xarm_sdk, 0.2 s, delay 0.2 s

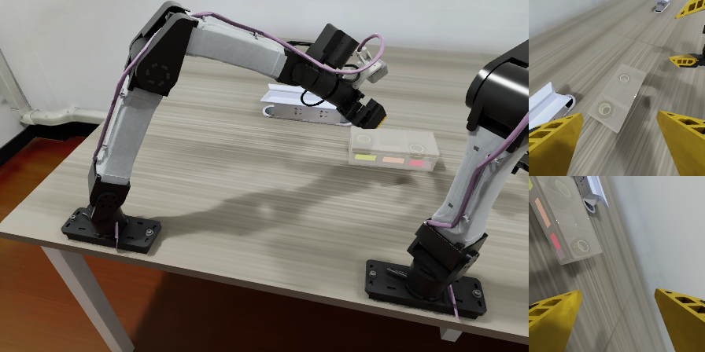R 331 -442 139, 89 36 -30, 41 -30 86, 93. L 347 -178 169, 47 -67 -58, -82 -57 0, 93. Camera -412 -124 608, 73 18 -66, 23 -97 -1
right.set_servo_cartesian([331.4, -442.1, 138.8, 109.1, -24.3, 103.8])
right.set_gripper_position(838)
left.set_servo_cartesian([347.4, -177.5, 168.6, -179.7, -54.5, -55.1])
left.set_gripper_position(841)

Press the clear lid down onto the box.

right.set_servo_cartesian([331.4, -441.4, 138.2, 108.9, -24.6, 104.2])
right.set_gripper_position(850)
left.set_servo_cartesian([346.9, -176.9, 163.2, -179.7, -53.5, -55.0])
left.set_gripper_position(848)
